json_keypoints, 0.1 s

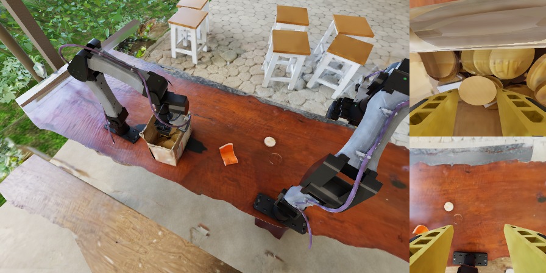R 276 -437 296, 45 2 -89, 6 -100 0, 71. L 82 155 97, 9 0 -100, -98 -18 -9, 50. Camera -294 -230 781, 49 27 -83, 49 -87 0
{"right": {"points": [222.4, -439.6, 403.8, 273.3, -391.3, 296.3, 278.5, -482.2, 296.5]}, "left": {"points": [71.3, 155.4, 216.2, 48.0, 148.4, 93.6, 116.5, 161.2, 99.8]}}

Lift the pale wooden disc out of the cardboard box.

{"right": {"points": [213.7, -428.0, 398.3, 260.6, -370.6, 293.8, 279.1, -458.4, 292.5]}, "left": {"points": [70.9, 152.0, 260.0, 50.0, 144.9, 137.4, 115.2, 157.0, 143.8]}}
